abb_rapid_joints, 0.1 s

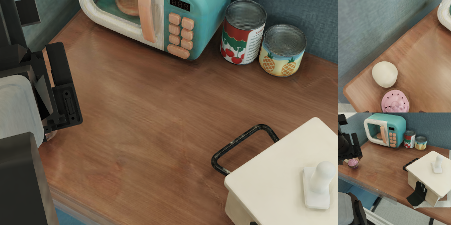R joints 46 74 33 -9 0 0, 205 212 59, 45 47 -76, 72 -70 0, 74. Camera -14 -110 609, 49 26 -83, 48 -88 0
MoveAbsJ [45.6,73.6,32.9,-8.8,-0.5,0.0], vmax, fine, tool0;
g_MoveTo 73.7;

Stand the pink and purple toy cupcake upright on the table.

MoveAbsJ [45.6,81.1,31.7,-1.9,-0.1,-0.3], vmax, fine, tool0;
g_MoveTo 73.2;
